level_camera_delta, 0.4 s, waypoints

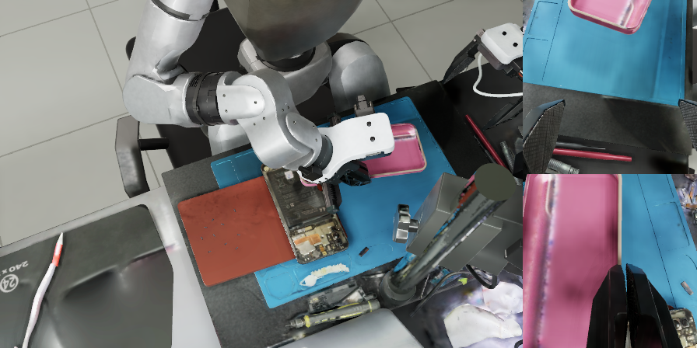R 135 695 360, 66 74 9, 12 1 -99, 2. L 279 674 467, -59 74 -32, -49 -2 87, 82. Camera 766, 0 89 46, 100 0 0

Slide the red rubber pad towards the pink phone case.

R473499492500513501498 L489504493500501499501
